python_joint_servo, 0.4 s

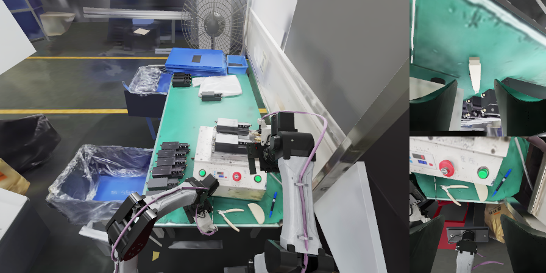R joints -10 86 110 -88 -5 -9, 274 -269 309, 46 1 -89, 0 -100 -1, 87. L joints -47 110 75 -52 -7 108, 290 -2 38, 12 6 -99, -42 91 0, 58. Camera -70 -49 863, 69 -3 -73, -6 -100 -2
right.servo_j([-0.182, 1.495, 1.928, -1.534, -0.094, -0.156])
right.gripper.move(0.087)
left.servo_j([-0.822, 1.926, 1.309, -0.912, -0.126, 1.887])
left.gripper.move(0.058)

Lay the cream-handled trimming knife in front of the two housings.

left.servo_j([-0.828, 1.949, 1.278, -0.874, -0.124, 1.882])
left.gripper.move(0.057)
